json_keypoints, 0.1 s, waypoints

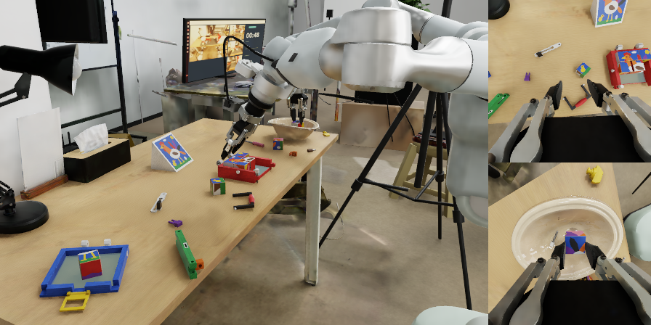R 615 -469 75, -4 -8 -100, -91 42 0, 38. L 590 199 142, 52 -6 -85, -4 -100 5, 46. Camera 121 1120 484, 40 -86 -33, -91 -42 0
{"right": {"points": [620.2, -459.3, 194.8, 641.3, -481.5, 75.3, 589.0, -457.3, 75.4]}, "left": {"points": [527.7, 206.4, 244.7, 588.4, 166.0, 143.8, 591.2, 232.2, 140.8]}}

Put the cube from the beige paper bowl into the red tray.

{"right": {"points": [624.1, -401.6, 242.5, 642.0, -418.2, 122.6, 597.8, -401.7, 123.1]}, "left": {"points": [528.7, 205.7, 245.4, 588.5, 165.5, 143.8, 591.4, 232.4, 141.1]}}
